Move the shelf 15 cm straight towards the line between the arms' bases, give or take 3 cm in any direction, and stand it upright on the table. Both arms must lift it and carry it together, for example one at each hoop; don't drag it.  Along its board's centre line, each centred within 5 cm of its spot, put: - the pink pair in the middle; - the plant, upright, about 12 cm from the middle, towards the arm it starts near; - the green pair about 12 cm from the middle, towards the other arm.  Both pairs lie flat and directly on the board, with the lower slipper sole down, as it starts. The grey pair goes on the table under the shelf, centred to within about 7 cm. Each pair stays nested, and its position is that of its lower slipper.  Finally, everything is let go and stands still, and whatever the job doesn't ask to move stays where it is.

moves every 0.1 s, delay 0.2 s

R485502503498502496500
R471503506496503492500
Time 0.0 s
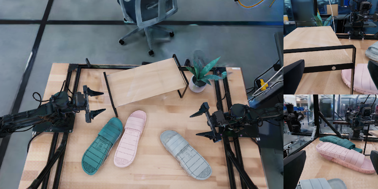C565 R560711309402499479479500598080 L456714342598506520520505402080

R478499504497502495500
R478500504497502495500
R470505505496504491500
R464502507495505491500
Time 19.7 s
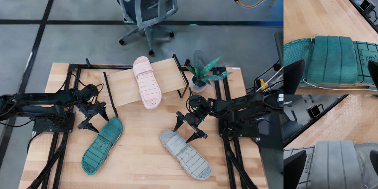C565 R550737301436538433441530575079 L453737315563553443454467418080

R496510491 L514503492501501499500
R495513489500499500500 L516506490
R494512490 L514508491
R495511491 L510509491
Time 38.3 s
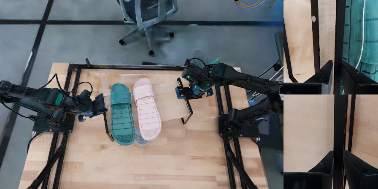C565 R554712342471596499593529522011 L459712327568572517570430517009

R500504501 L501504500
R500505501 L501505501
R500504501 L500503501
R500504500 L500502501
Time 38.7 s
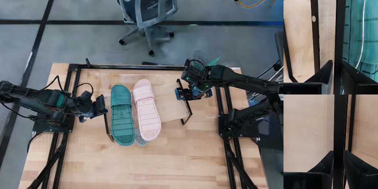C565 R554714342470596499593529522011 L459714327568571517569430517009

R500504500 L500503500
R500503500 L501504500
R500503500 L500503501
R500501500500501501522 L501501501500500500523
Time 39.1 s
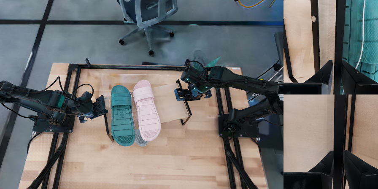C565 R554716342470595499593529523011 L459716327568571517569430517009

R500501500500501500522 L501499501500500500523
R500500500500501500518 L501498500500500499519
hold
L499502500
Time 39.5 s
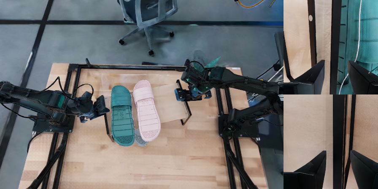C565 R554716342470595500593530521031 L460715327569571517568429517031

hold
L499502501
hold
L500502500
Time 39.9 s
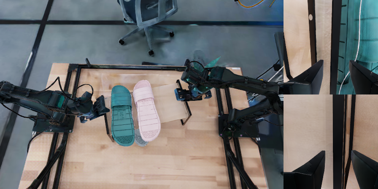C565 R554716342470595500593530521031 L460715327569570517568429517031

hold
hold
hold
hold
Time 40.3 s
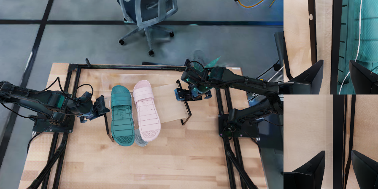C565 R554716342470595500593530521031 L460715327569570517568429517031

R508490501501499500500 L491491502501501501500
R516480503 L483481502
R526488507505495504500 L487477510506504499500
R531502510509491506500 L496479518510508498500
R524508509508491505500 L500485518510507498500
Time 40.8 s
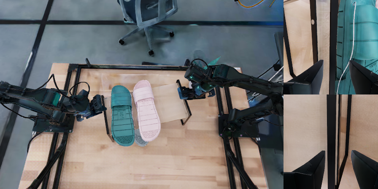C565 R560712343469595502592530523031 L456709329569570518569429515031

R524509509507492505540 L502486517509507498540
R528512510508492506540 L503485521510507498540
R528513511509491506536 L503484523511508498536
R528512512509491505516 L504485522511509498517
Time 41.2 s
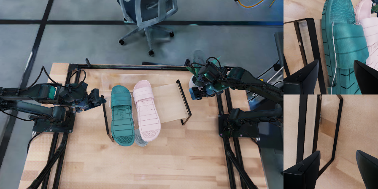C565 R571716347460591508586534538063 L457703338573566520567426497063

R529512513509491506506 L504485523511508498506
R529513511508491505500 L504487522511508499500
R528512512511489505500 L507488525513510498500
R529511514513487504500 L510490529514511498500
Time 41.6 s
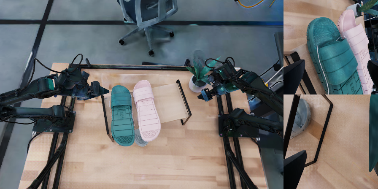C565 R583721352451586512577536553078 L458698347577561521564426479079

R529511515514486504500 L513495532515512498500
R527511514514487504500 L516499532514512497500
R517507509509492503500 L512501522509508498500
R514506509508492502500 L513506520508508498500
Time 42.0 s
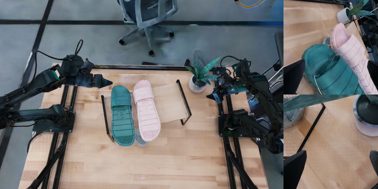C565 R594725358442580519563529572078 L464695360582554519556430456079

R515508512508492502500 L517511523508509498500
R516508513510491502500 L518514524509510498500
R512509512509490503500 L519515521509509498500
R510509514508491504500 L520518521508509498500
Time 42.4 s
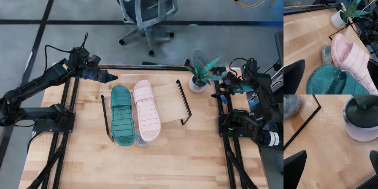C565 R600729362437575520553523582078 L471699370586549513546434441079

R509509515508490504500 L522520523508509498500
R505505509506494502500 L513513514505506499500
R503505510505493502500 L513512514506506499500
R503508513505491504500 L518515518508508498500
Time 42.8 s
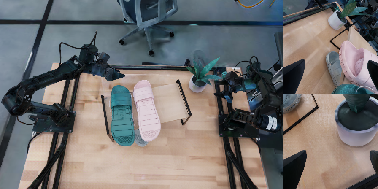C565 R603732367431570520542516589078 L478705376589545509539439431079

R504510518507489505500 L522519523509510497500
R502506511505493503500 L513511514506506498500
R500506512504494503500 L513511514505506499500
R501508516505492503500 L518515518507508498500
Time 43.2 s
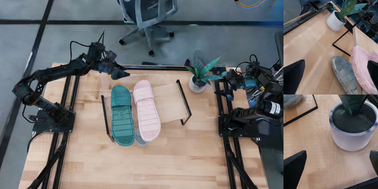C565 R604735372425565516531512594078 L485712384591542503529444422079

R500510518506489504500 L522519522509509498500
R500506512505493503500 L513511513506506498500
R499507510504494503500 L513511514505506499500
R498509512505492504500 L518515518507508498500
